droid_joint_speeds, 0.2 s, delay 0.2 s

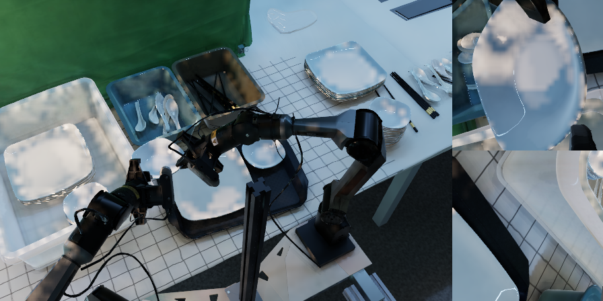R joints 50 79 -60 15 29 -100, 233 23 225, 36 63 -69, 49 50 71, 3. L joints -55 48 -50 15 52 57, 180 126 264, 56 -44 -70, -68 24 -69, 30. Camera -410 213 1142, 55 -27 -79, -44 -90 0

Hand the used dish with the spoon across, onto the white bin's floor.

[0.00, 0.00, 0.00, 0.00, 0.00, 0.00, 1.00, 0.06, 0.19, -0.03, -0.06, -0.08, 0.12, 0.70]
